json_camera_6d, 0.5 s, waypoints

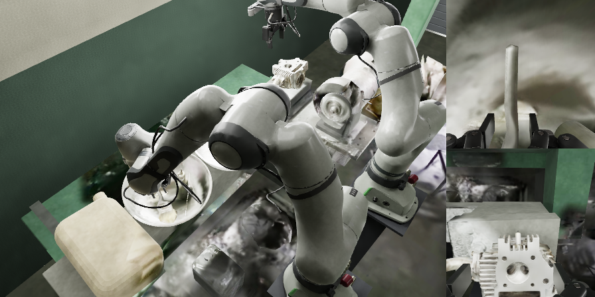R 232 -462 1468, 17 71 68, 64 -61 47, 88. L -238 161 1235, 12 59 80, 90 -41 16, 42. Camera 1070, 0 -65 -76
{"right": {"position": [0.232, -0.462, 1.468], "rotation": [-0.748, -0.358, 0.560, 0.641, -0.609, 0.467], "gripper": 0.088}, "left": {"position": [-0.238, 0.161, 1.235], "rotation": [-0.420, -0.698, 0.580, 0.900, -0.405, 0.164], "gripper": 0.042}}

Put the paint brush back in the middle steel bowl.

{"right": {"position": [0.233, -0.462, 1.468], "rotation": [-0.748, -0.358, 0.559, 0.641, -0.610, 0.467], "gripper": 0.088}, "left": {"position": [-0.238, 0.164, 1.240], "rotation": [-0.420, -0.699, 0.579, 0.900, -0.405, 0.164], "gripper": 0.000}}
